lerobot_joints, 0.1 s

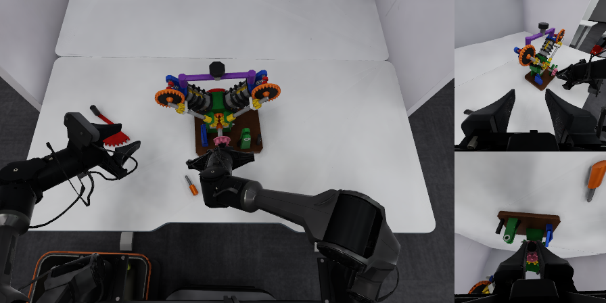R joints 65 113 -73 -54 52 -90, 307 7 114, 66 -5 -75, -9 99 -15, 17. L joints 22 65 -33 -74 54 105, 287 226 237, 65 -58 -48, -67 -74 0, 57. Camera -1 3 849, 39 -1 -92, 1 -100 2
{"right_j1.pos": 65.1, "right_j2.pos": 113.2, "right_j3.pos": -72.8, "right_j4.pos": -54.3, "right_j5.pos": 51.6, "right_j6.pos": -90.4, "right_grip.pos": 17, "left_j1.pos": 21.7, "left_j2.pos": 65.5, "left_j3.pos": -33.3, "left_j4.pos": -73.7, "left_j5.pos": 53.8, "left_j6.pos": 104.6, "left_grip.pos": 57}

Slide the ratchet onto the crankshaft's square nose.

{"right_j1.pos": 63.9, "right_j2.pos": 114.1, "right_j3.pos": -74.6, "right_j4.pos": -54.2, "right_j5.pos": 50.8, "right_j6.pos": -91.8, "right_grip.pos": 0, "left_j1.pos": 21.7, "left_j2.pos": 65.5, "left_j3.pos": -33.3, "left_j4.pos": -73.7, "left_j5.pos": 53.8, "left_j6.pos": 104.6, "left_grip.pos": 58}
